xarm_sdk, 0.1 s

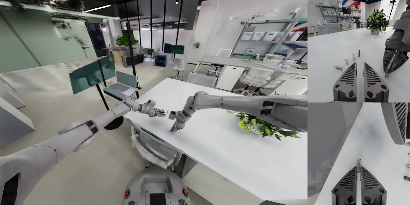R 477 -145 16, 6 25 -97, 97 -24 0, 13. L 611 -82 88, 19 -84 -50, -97 -23 0, 28. Base. Camera 53 25 667, 78 -2 -62, -2 -100 0
right.set_servo_cartesian([477.2, -145.2, 16.4, 180.0, -15.1, 76.1])
right.set_gripper_position(93)
left.set_servo_cartesian([610.9, -82.4, 88.3, 179.5, -59.9, -76.5])
left.set_gripper_position(200)
base.move(0.0, 0.0, 0.0)

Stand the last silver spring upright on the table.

right.set_servo_cartesian([476.9, -144.8, 17.8, 179.9, -15.2, 76.2])
right.set_gripper_position(26)
left.set_servo_cartesian([609.9, -82.1, 93.1, 178.6, -60.2, -75.6])
left.set_gripper_position(213)
